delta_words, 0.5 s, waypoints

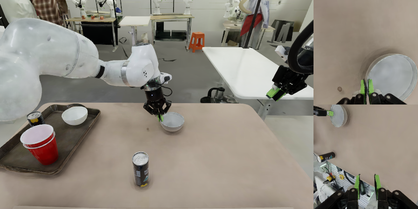R 414 317 543, -53 84 -9, 83 54 13, 30. L 22 516 663, 22 97 -4, 96 -23 -17, 5. Camera 569, 0 55 83, 100 -1 0

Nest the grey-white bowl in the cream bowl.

R right 0 tipaway 0 open 1 L left 40 up 58 away 3 close 5
